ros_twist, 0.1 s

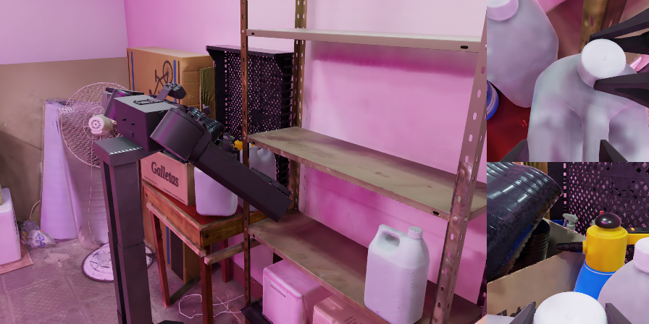R 388 135 310, 57 82 1, 82 -57 1, 38. L 347 211 346, 58 -46 -68, -62 -79 0, 40. Camera -502 -1208 848, 55 76 -34, 81 -59 0

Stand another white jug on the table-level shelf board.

right_twist: {linear: {x: -0.090, y: -0.257, z: -0.014}, angular: {x: 0.03, y: 0.05, z: -0.30}}
right_gripper: {position: 0.000}
left_twist: {linear: {x: 0.091, y: 0.001, z: 0.019}, angular: {x: -0.66, y: -0.83, z: 0.29}}
left_gripper: {position: 0.040}
